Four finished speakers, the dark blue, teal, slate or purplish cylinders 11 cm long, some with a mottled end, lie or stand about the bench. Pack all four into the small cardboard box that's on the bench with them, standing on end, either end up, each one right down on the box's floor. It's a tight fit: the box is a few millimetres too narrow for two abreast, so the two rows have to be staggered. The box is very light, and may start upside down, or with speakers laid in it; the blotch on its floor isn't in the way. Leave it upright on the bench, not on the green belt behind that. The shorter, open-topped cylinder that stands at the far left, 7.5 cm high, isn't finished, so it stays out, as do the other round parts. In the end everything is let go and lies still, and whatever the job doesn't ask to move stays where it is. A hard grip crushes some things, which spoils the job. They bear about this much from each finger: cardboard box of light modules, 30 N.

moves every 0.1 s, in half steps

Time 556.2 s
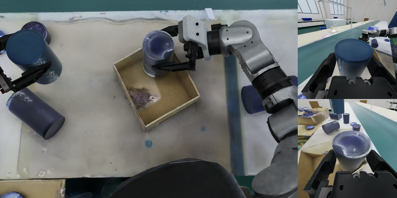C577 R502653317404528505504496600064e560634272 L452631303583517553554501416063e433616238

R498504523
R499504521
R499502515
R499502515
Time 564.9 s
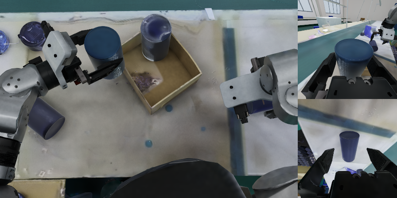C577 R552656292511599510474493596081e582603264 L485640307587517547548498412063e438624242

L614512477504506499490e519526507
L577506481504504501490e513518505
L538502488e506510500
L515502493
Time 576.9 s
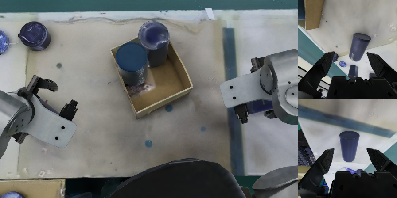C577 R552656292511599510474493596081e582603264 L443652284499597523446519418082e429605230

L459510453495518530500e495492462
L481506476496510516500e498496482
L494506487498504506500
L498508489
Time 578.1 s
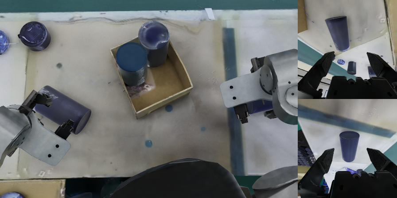C577 R552656292511599510474493596081e582603264 L438652278487597522437509423082e428604225

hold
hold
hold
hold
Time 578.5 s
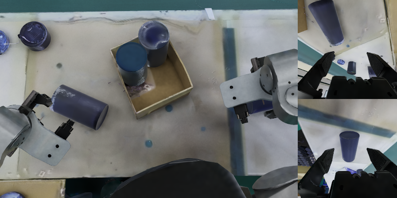C577 R552656292511599510474493596081e582604264 L438652278487597522437509423082e428604225

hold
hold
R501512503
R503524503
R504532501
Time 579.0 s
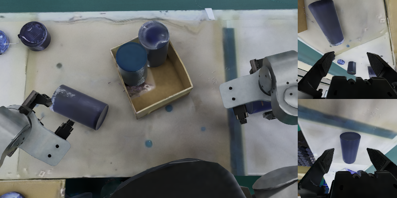C577 R552658292511599509475494597081e582605264 L438652278487597522437509423082e428604225

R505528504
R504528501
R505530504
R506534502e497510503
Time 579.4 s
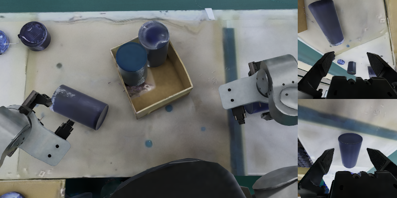C577 R553664293511599510475493597081e582608264 L438652278487597522437509423082e428604225

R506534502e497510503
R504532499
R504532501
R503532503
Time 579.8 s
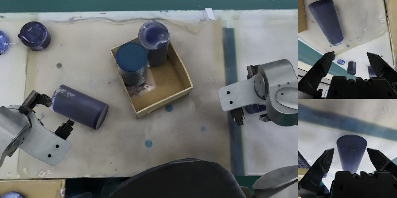C577 R554670293512599510475494597081e582610264 L438652278487597522437509423082e428604225

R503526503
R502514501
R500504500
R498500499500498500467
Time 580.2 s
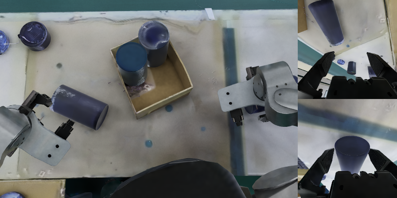C577 R554672293512599510475493597075e582612264 L438652278487597522437509423082e428604225

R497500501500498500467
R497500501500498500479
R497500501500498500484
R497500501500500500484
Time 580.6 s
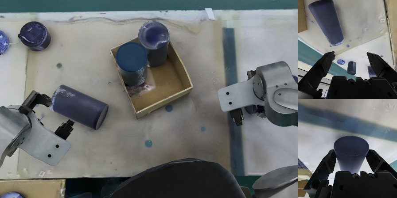C577 R554672293512599510475493597064e582612264 L438652278487597522437509423082e428604225

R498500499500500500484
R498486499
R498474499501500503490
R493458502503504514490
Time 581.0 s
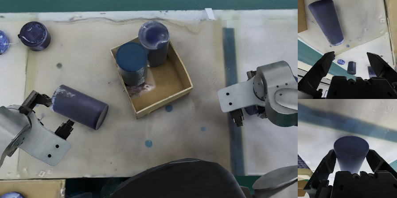C577 R554670292511599509475494597064e582610263 L438652278487597522437509423082e428604225

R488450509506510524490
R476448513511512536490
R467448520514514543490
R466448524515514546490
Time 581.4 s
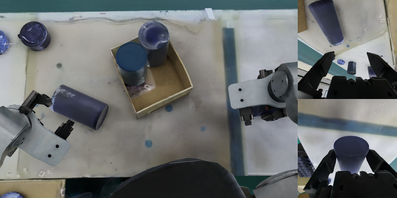C577 R554664291495599509487490599064e585605257 L438652278487597522437509423082e428604225

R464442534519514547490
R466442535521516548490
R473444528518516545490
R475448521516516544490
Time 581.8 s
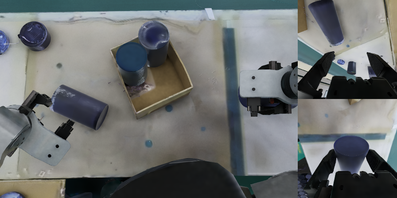C577 R550655294469593519502480598064e588609247 L438652278487597522437509423082e428604225

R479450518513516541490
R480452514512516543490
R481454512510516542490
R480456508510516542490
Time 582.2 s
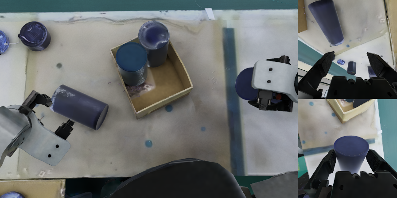C577 R548648296450581529518477596064e587616241 L438652278487597522437509423082e428604225

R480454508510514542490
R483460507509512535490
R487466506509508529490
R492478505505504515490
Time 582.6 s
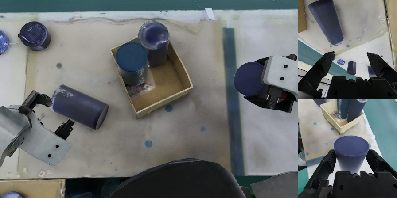C577 R547643297438570536529478593064e585620237 L438652278487597522437509423082e428604225

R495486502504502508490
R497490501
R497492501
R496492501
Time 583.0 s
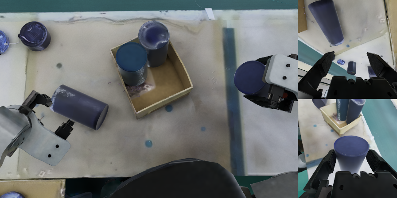C577 R547642297437568538531478592064e585621237 L438652278487597522437509423082e428604225

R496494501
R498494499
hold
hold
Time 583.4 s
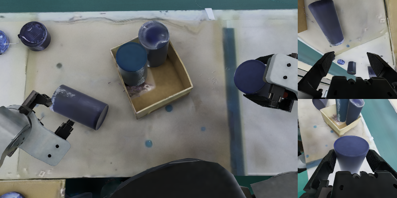C577 R546641297437567538531477592064e585621237 L438652278487597522437509423082e428604225

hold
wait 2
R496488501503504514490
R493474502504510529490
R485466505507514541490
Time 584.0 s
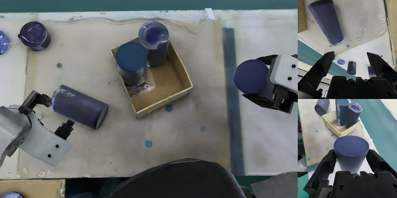C577 R546639297431560541536479591064e584623235 L438652278487597522437509423082e428604225

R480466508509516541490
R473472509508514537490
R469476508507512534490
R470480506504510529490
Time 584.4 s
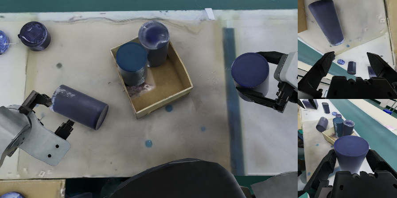C577 R543634299425542550548483586064e580629233 L438652278487597522437509423082e428604225

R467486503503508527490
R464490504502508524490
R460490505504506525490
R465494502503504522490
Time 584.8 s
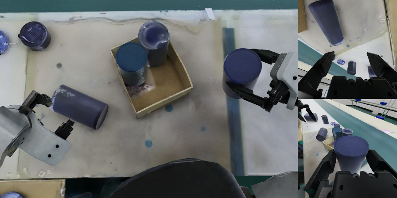C577 R539632300423530556555488582064e577633232 L438652278487597522437509423082e428604225

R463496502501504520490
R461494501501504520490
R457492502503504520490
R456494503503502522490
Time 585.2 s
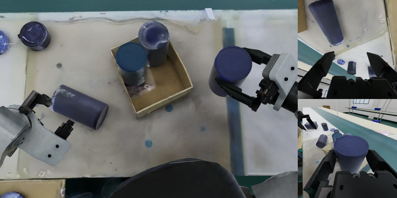C577 R535632301423521560560493580064e573637231 L438652278487597522437509423082e428604225

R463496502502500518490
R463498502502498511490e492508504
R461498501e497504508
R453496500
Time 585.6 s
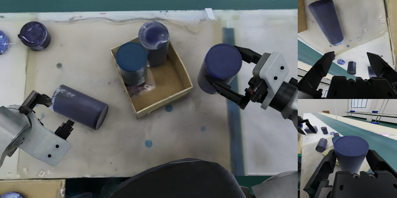C577 R531632302423517562562496578064e571639232 L438652278487597522437509423082e428604225

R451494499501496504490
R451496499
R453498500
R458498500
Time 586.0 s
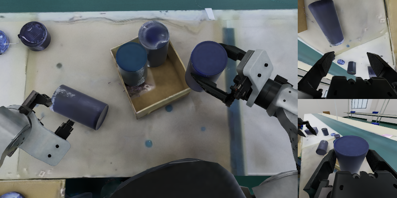C577 R525632303423517562562496578064e570640235 L438652278487597522437509423082e428604225

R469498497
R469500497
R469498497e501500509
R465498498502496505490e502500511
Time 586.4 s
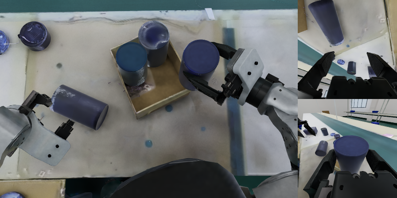C577 R522632304424518562563496578064e569641237 L438652278487597522437509423082e428604225

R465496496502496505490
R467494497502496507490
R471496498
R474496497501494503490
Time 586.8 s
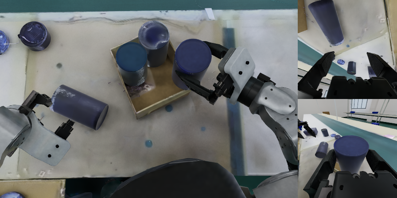C577 R518632304423516562562496578064e569641238 L438652278487597522437509423082e428604225

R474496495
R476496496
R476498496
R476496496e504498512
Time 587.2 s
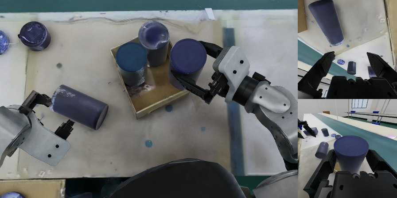C577 R516633305423517562562496578064e569641240 L438652278487597522437509423082e428604225

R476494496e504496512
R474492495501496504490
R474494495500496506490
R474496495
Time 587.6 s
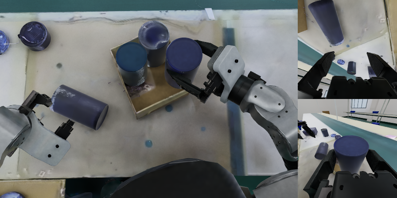C577 R514633305423517562562496578064e569641241 L438652278487597522437509423082e428604225

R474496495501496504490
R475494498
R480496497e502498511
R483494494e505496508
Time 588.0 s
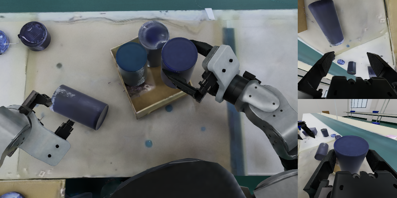C577 R513633305424517562563496578064e569641242 L438652278487597522437509423082e428604225

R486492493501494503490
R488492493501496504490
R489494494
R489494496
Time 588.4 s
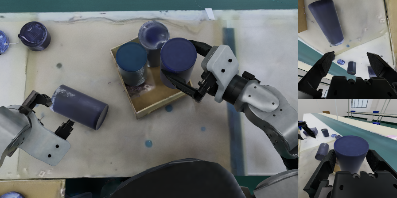C577 R512633305423517562562496578064e570641243 L438652278487597522437509423082e428604225

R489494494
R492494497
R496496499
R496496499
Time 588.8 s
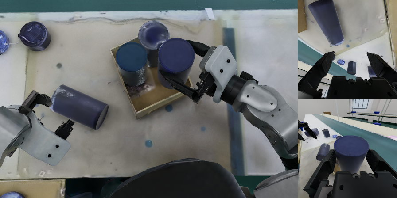C577 R511633305422516561561497579064e570641243 L438652278487597522437509423082e428604225

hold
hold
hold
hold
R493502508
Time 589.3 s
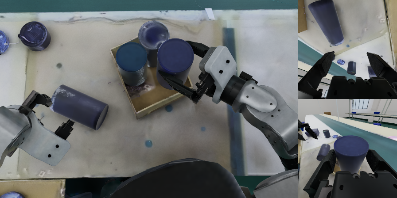C577 R511632305422515561561496579064e569641244 L438652278487597522437509423082e428604225

R485504518
R480510525
R488516521494502498490
R493526512
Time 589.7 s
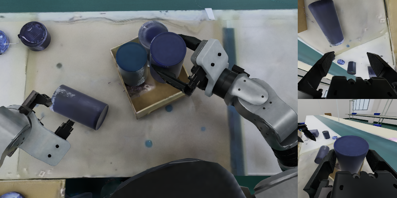C577 R508632308422515560561496579064e567642247 L438652278487597522437509423082e428604225

R500534506
R501538503
R502538501
R502536501
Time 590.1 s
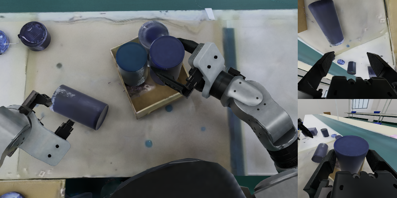C577 R508638308422516561561497579064e567643245 L438652278487597522437509423082e428604225

R503534503
R501532503
R502528501
R504528501
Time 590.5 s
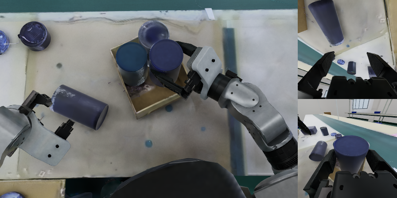C577 R507642308422515561561497579064e566643244 L438652278487597522437509423082e428604225

R504526501
R503524503
R504524501
R506524502
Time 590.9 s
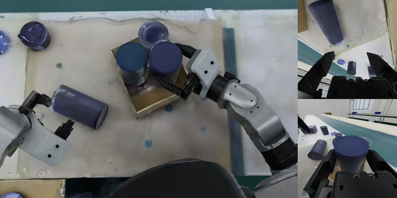C577 R507645309421514560560497580064e565644243 L438652278487597522437509423082e428604225

R508524503
R506522502
R506522502
R506522502
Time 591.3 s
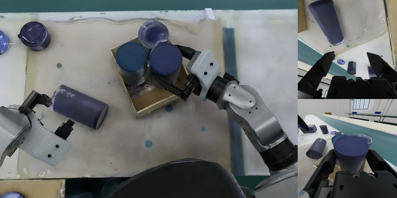C577 R508647309421514560560497580064e565644242 L438652278487597522437509423082e428604225

R506522502
R506518502
R506518502
R506520502
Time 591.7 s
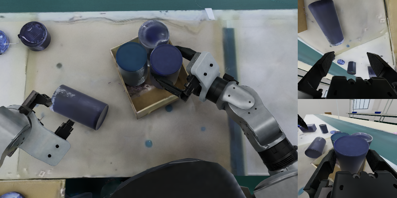C577 R508649309421515560560497580064e565644242 L438652278487597522437509423082e428604225

R504522501
R504522501
R504520501
R504514501
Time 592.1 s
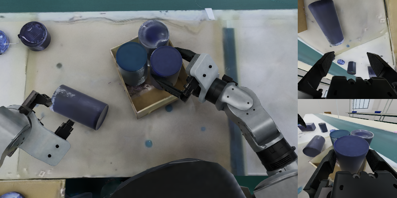C577 R508651309422515560560497580064e564644242 L438652278487597522437509423082e428604225

R504510501
R504508501
R502508501
R502508501
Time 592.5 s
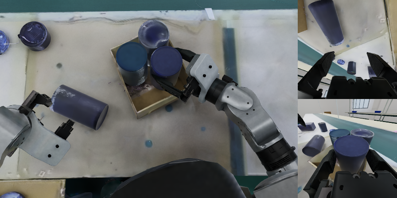C577 R508652309422515560561497580064e564644242 L438652278487597522437509423082e428604225

R502506501
R502504501
R502504501
R502504501
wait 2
R504500499
R506496500
R506498500
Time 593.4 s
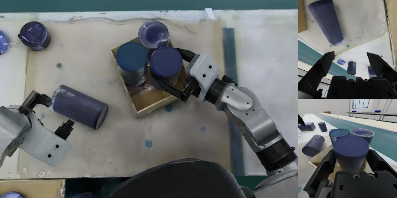C577 R508652309422516561561497579064e564644242 L438652278487597522437509423082e428604225

R504500501
R504500501502500501514
R504500501502500501509
R504500499500500500507
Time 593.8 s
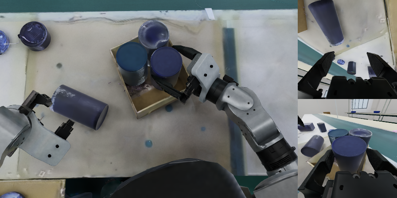C577 R509652310422515561562497579073e564644242 L438652278487597522437509423082e428604225

hold
hold
hold
R501486496
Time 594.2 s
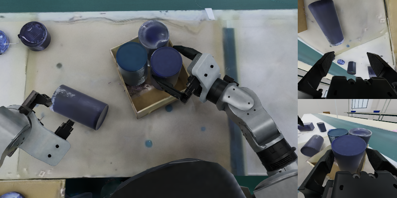C577 R509652310423515561562497579073e565644242 L438652278487597522437509423082e428604225

R504472495
R512444491501496498508
R517424489501494498509
R531430486498482493506
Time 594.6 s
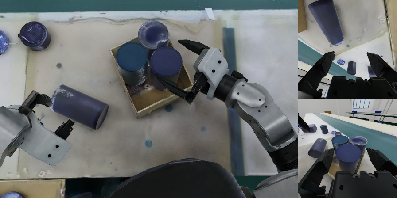C577 R511642308421516559559495581081e569641243 L438652278487597522437509423082e428604225

R540448483496472492500
R541468485495472490500
R536476488496476494500
R535486491496480494500
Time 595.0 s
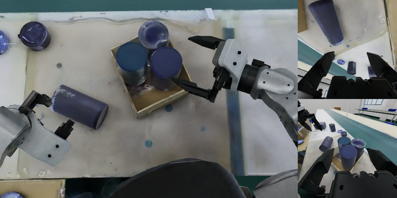C577 R516636305413522544544494590081e575635246 L438652278487597522437509423082e428604225

R533490497498482495500
R533486497498482493500
R533486497498482493500
R535482498498482493500
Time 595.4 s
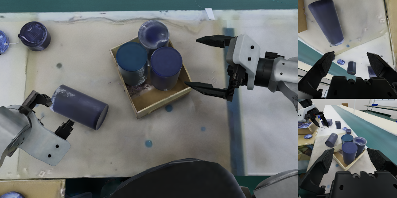C577 R521635304409526532532495595081e579631248 L438652278487597522437509423082e428604225

R532484499499484496500
R530482500499484496500
R530482500501484496500
R529482502500486494500
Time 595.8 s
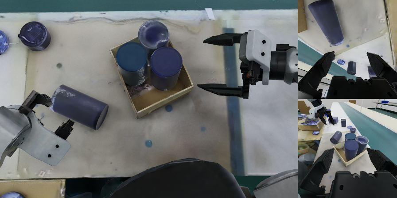C577 R524633302407530521520495598081e581627250 L438652278487597522437509423082e428604225

R529484502501488496500
R525484502501488496500
R525486502501490496500
R522486504501492496500
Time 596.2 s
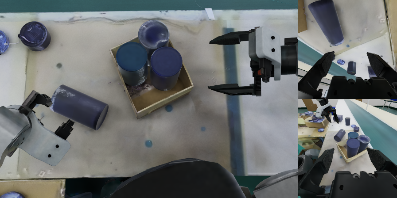C577 R527631301406533512511496599081e582625252 L438652278487597522437509423082e428604225

R522486504501492496500
R519486505501494498500
R519486507503494499500
R517486506503496499500
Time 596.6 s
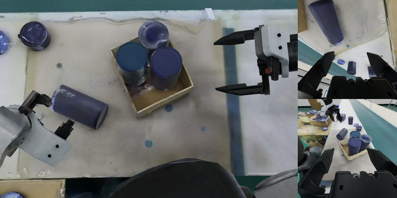C577 R529630301406534507506496600081e582623253 L438652278487597522437509423082e428604225

R516486508503496499500
R517488506501496496500
R517488506503496499500e508472507
R512490507e509470505
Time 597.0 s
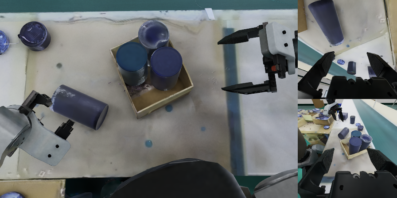C577 R531629300407536502501496600081e583621254 L438652278487597522437509423082e428604225

R513490505502496501500
R512490507500496500500
R515490505501496498500
R515488505501496498500
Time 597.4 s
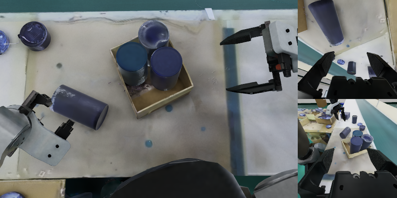C577 R532629300407537498497497600081e584618255 L438652278487597522437509423082e428604225

R515488505501496498500e506474506
R512488507e506470506
R508490507
R505494508
